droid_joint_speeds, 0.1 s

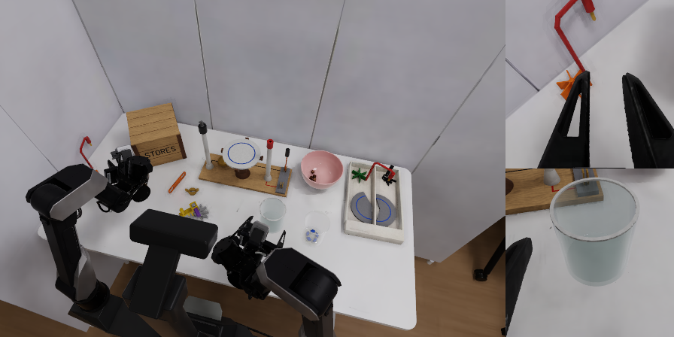R joints 64 104 -27 -35 -70 43, 267 -139 122, 94 -18 -28, -20 -98 -5, 97. L joints -15 108 -32 -46 69 -7, 363 391 144, 55 81 -19, 73 -58 -37, 25. Camera -138 -195 965, 57 14 -81, 24 -97 0

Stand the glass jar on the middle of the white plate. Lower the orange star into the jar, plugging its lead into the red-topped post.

[-0.09, 0.39, 0.06, -0.66, 0.12, -0.19, 0.00, 0.63, 0.50, -0.38, -0.05, -0.04, -0.80, 0.74]
